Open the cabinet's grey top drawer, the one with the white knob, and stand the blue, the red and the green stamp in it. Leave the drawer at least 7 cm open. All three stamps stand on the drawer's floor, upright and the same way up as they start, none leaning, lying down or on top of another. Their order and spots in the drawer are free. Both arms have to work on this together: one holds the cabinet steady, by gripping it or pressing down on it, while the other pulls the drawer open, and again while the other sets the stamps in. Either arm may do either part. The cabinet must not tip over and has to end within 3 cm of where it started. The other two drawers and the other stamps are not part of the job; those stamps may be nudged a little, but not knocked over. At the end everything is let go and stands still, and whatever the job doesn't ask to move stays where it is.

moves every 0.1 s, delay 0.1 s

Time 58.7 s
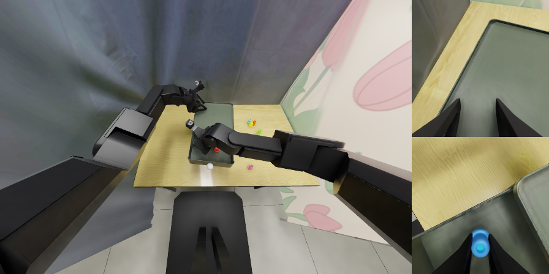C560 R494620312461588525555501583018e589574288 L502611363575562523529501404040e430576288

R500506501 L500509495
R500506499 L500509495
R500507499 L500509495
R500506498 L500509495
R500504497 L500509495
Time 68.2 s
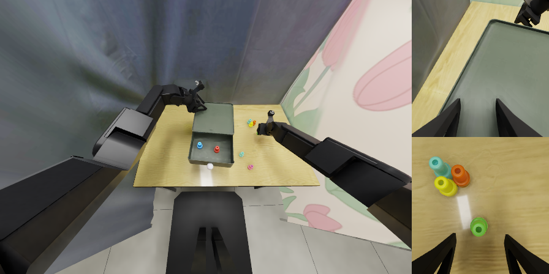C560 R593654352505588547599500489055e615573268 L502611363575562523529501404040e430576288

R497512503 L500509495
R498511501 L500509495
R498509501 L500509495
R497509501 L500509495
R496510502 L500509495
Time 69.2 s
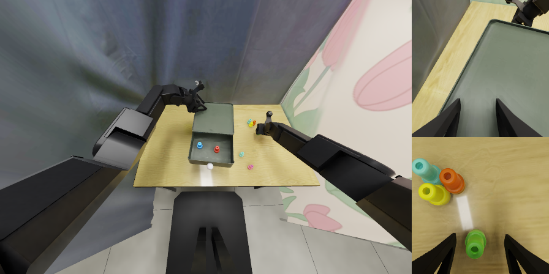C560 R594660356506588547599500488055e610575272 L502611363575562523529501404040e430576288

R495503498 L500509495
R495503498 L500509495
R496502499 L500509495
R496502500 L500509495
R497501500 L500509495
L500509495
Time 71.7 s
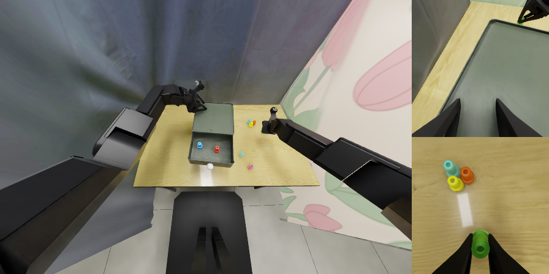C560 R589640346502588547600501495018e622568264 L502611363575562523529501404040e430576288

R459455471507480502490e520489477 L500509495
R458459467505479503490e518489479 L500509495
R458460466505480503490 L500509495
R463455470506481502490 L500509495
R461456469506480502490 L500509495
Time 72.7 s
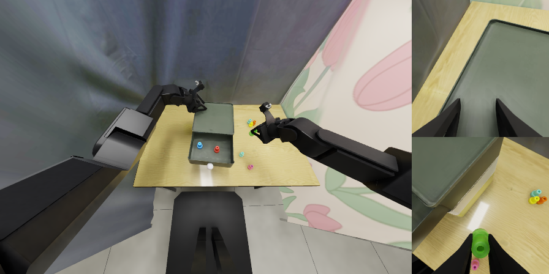C560 R554606321465579549583503555018e634557255 L502611363575562523529501404040e430576288

R471485489503486500490e494506507 L500509495
R466488488503484500490e490510510 L500509495
R466488491502487503490 L500510494
R467489494502487502490 L500509495
R464494492502485501490 L500509495
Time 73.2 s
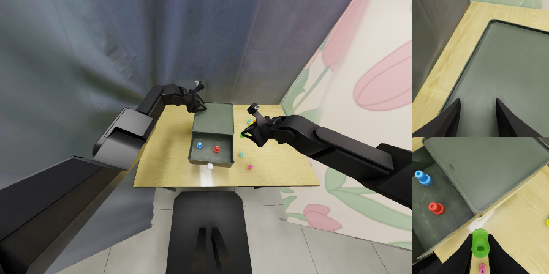C560 R540600315453578540566501575018e630559260 L502611363575562523529501404040e430576288

R467497494502487501490 L500509495
R468500495501487500490 L500509495
R468503497500486499490 L500509495
R469503499501488500490 L500509495
R469503499501488500490 L500509495
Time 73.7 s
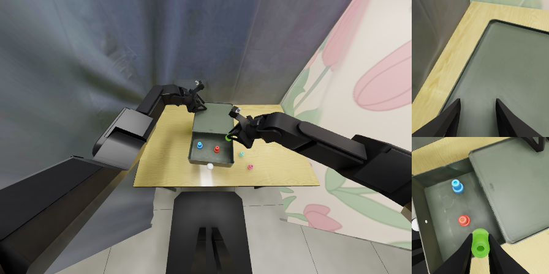C560 R522599311443577528545501589018e623563269 L502611363575562523529501404040e430576288

R468506497500486499490 L500509495
R470504499500488500490 L500509495
R474508499500490499490e478510516 L500509495
R479512498499491497490e480509513 L500509495
R478512499499493498490 L500509495
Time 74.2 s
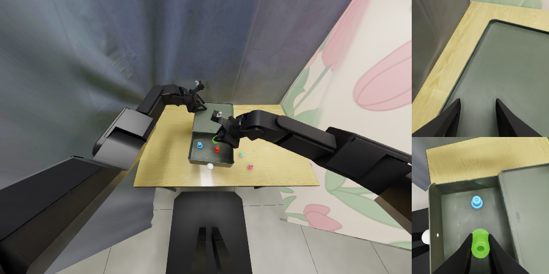C560 R510603309440578515525501597018e614566277 L502611363575562523529501404040e430576288

R482509500500494498490 L500509495
R490506502501496498490 L500509495
R494507502501498498490 L500509495
R497508501501498497490 L500509495
R496509500500498497490 L500509495
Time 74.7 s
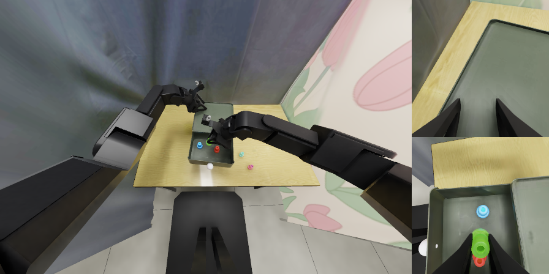C560 R505606308441580510519501598018e608568281 L502611363575562523529501404040e430576288

R496507501 L500510495
R496507501500499498490 L500509495
R496508500 L500509495
R495507500500498498490 L500509495
R497504500 L500509495
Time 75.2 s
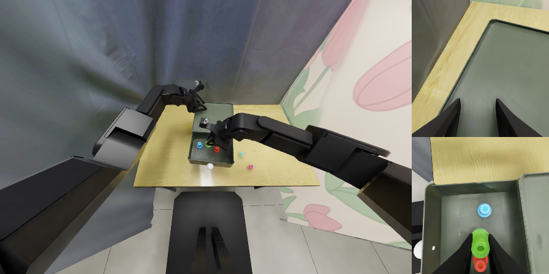C560 R504610308444582509518502598018e607569282 L502611363575562523529501404040e430576288

R498501501 L500509495
R498500501 L500509495
R498500501 L500509495
R498500501 L500509495
R498499501 L500509495
L500509495
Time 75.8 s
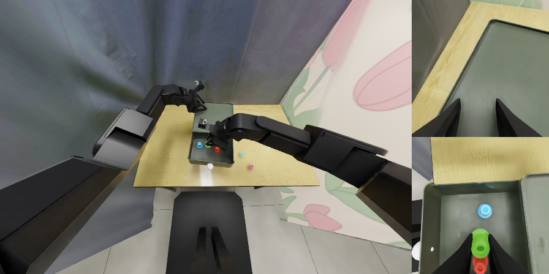C560 R504610308444583508517501599018e605569283 L502611363575562523529501404040e430576288

L500509495
L500509495
L500509495
L500509495
L500509495
L500509495
R500504500500500499490 L500509495
R500508499500500497490 L500509495
R500514499500500495490 L500509495
R499517498499500494490 L500509495
R500512499498501496490 L500509495
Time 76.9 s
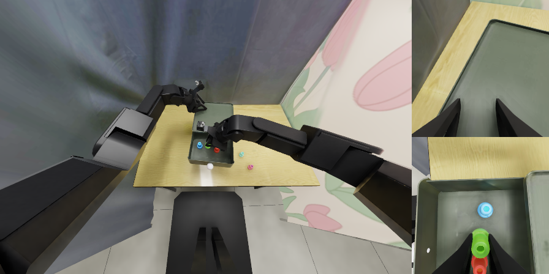C560 R504614308450586508516500599018e604570283 L502611363575562523529501404040e430576288

R500510500499501498490 L500509495
R501511500 L500509495
R500513498499501498490 L500509495
R500512497 L500509495
R499511496 L500509495
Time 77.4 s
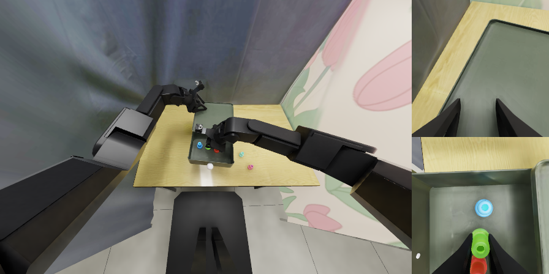C560 R503618309453588509517499599018e602570284 L502611363575562523529501404040e430576288

R501512496 L500509495
R500511495 L500509495
R500511494 L500509495
R499511494 L500509495
R500509493 L500509495
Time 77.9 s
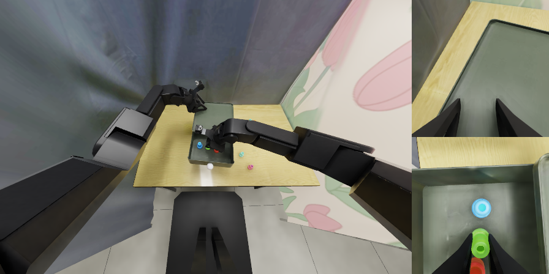C560 R504621310453588510517498598018e601571284 L502611363575562523529501404040e430576288

R500507493 L500510495
R500506493 L500509495
R500505494 L500509495
R500505493 L500509495
R500506493 L500509495
R500504495 L500510494
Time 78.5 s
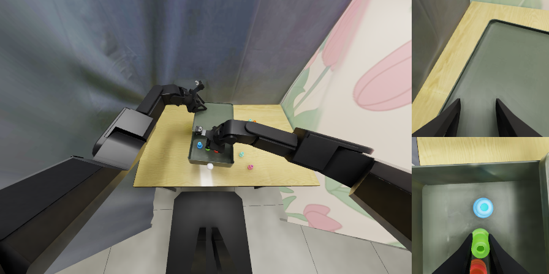C560 R503622309453588509517499598018e601571284 L502611363575562523529501404040e430576288

R500502498 L500509495
L500509495
L500509495
L500509495
L500509495
L500509495
R500500500500500499520 L500509495
R500500500500500499520 L500509495
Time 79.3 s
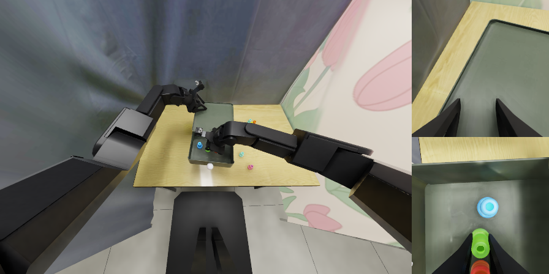C560 R504622308453588508517500598021e601572283 L502611363575562523529501404040e430576288

R499500500500499500514 L500509495
L500509495
L500509495
L500509495
L500509495
R500491501 L500509495
R500482501 L500509495
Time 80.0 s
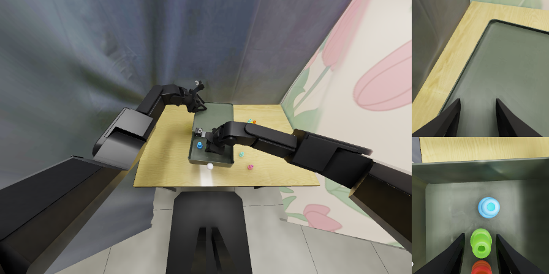C560 R504623307454589507517501599035e601571284 L502611363575562523529501404040e430576288

R499468502 L500505495
R499457504 L499502495
R500458507503500503500 L499499495
R514456503503500505500 L497488495
R531454499503501506500 L495477495
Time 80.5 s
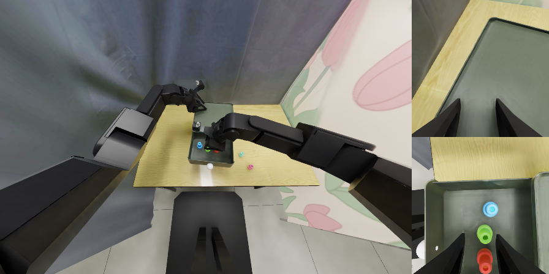C560 R503608305452588504515503599035e604567284 L501611362573565520528498404040e431576287

R541465500504502505500 L492473498
R534478501504501505500 L490470503504499499500
R524488498503500504500 L487470507505499499500
R521491498502501503500 L487474507505499498500
R518494496500501503500 L487477507504498498500
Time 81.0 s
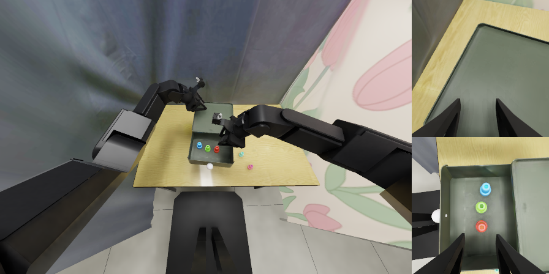C560 R518599305446584509516500599035e618560278 L501605359573566518527497404040e429577286

R515495496 L489477506504498498500
R513495498501501502500 L489479506504499499500
R511494498e511499487 L489482505504499499500
R512496498 L490482506504498498500
R511496499500501502500 L490481505504499498500
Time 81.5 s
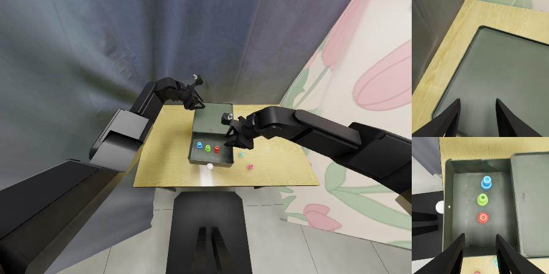C560 R522598304444582509516500599035e623558274 L499603359573566518527497404040e428577285

R511495499 L490482505503499498500
R511497500 L489484506503498499500
R506497499 L491484506504499499500
R504497499 L492484506504499498500
R503497499 L492485506503499499500
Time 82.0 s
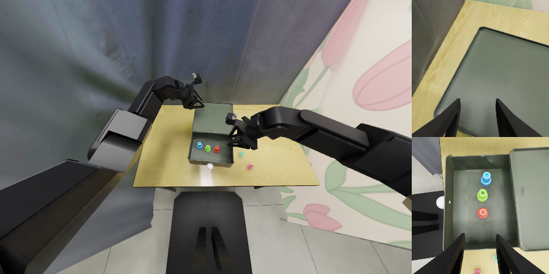C560 R524597303443582509517501599035e625557272 L498601358573566518527497404040e427577285

R504497499 L492486506503499499500
R503498500 L492485506504498498500
L494488506503499499500
L497492503
L500497502
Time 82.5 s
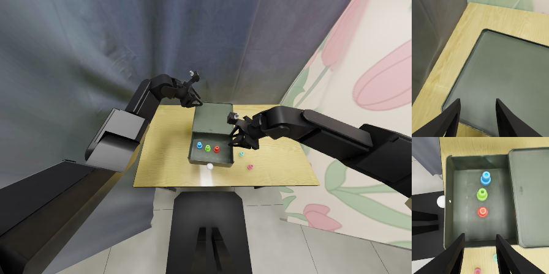C560 R525597303443582510517500599035e626557271 L497599359573565520528499404040e426577285

L500497502
L500497502
L499498502
L500498501
hold
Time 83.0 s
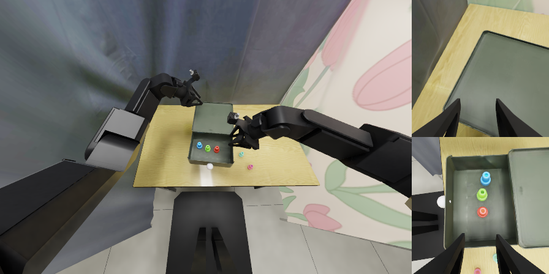C560 R525597303443582510517500599035e626557271 L497598360573565521528499404040e426576285

hold
hold
hold
hold
hold
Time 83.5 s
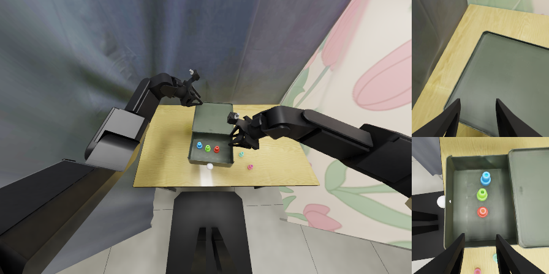C560 R525597303443582510517500599035e626557271 L497598360574564521528499404040e426576285

hold
hold
hold
hold
hold
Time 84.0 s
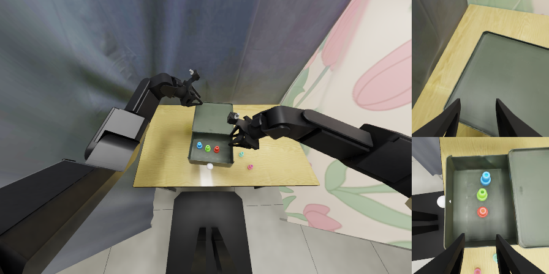C560 R525597303443582510517500599035e626557271 L497598360574564521528499404040e426576285

hold
hold
hold
hold
hold
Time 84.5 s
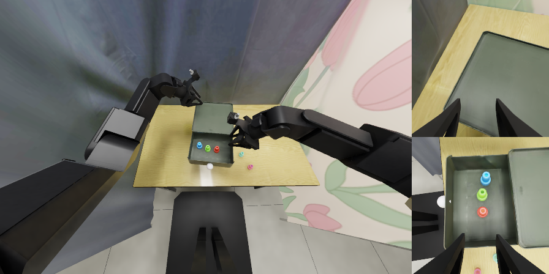C560 R525597303443582510517500599035e626557271 L497598360574564521528499404040e426576285

done
